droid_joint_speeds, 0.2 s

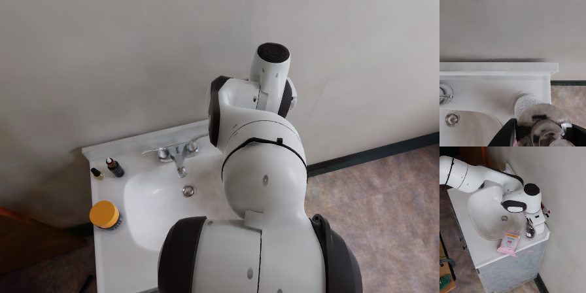R joints -21 22 -5 -103 5 132 20, 606 -277 128, 8 -1 -100, -5 -100 0, 63. Camera 179 -40 894, 45 -12 -89, -30 -95 -2

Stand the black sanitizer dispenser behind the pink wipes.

[-0.01, 0.01, 0.01, 0.00, 0.00, 0.02, 0.00, 0.74]
